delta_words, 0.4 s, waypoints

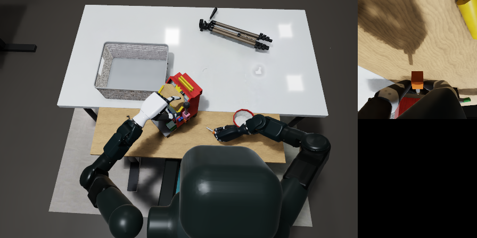R 168 1075 380, -47 82 33, -57 0 -82, 16, tips -31 63 213, -23 97 206, -28 67 143, -46 80 131, -69 90 130. L -9 850 422, 92 28 26, 0 -67 74, 53, tips 4 55 219, -1 127 214, 16 73 152, 34 84 140, 58 94 142. Camera 1137, -1 92 39, 100 1 0

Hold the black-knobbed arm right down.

R left 14 up 11 tipnear 4 cw 4 tipleft 6 close 16t500500500 L right 14 down 4 away 3 tipaway 0 open 7t500500500l500500500
